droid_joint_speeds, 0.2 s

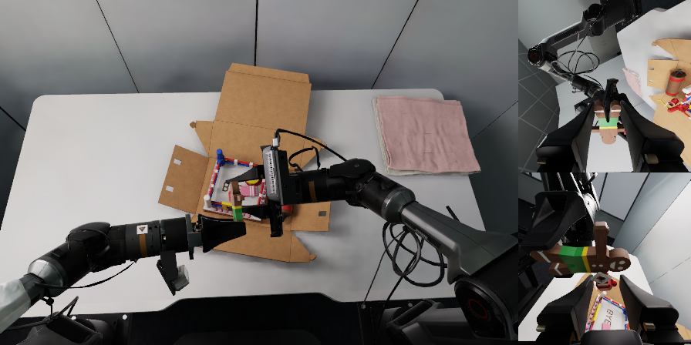R joints 28 92 -48 -88 -54 33, 236 19 246, 5 94 -34, 92 9 38, 43. L joints -26 74 -23 68 -62 73, 165 19 271, 14 -98 -13, 37 18 -91, 41. Camera 6 3 859, 41 -5 -91, -4 -100 3

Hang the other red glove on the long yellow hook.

[0.00, 0.00, -0.02, -0.02, 0.00, 0.04, 0.81, 0.00, 0.00, 0.00, 0.00, 0.00, 0.00, 0.73]
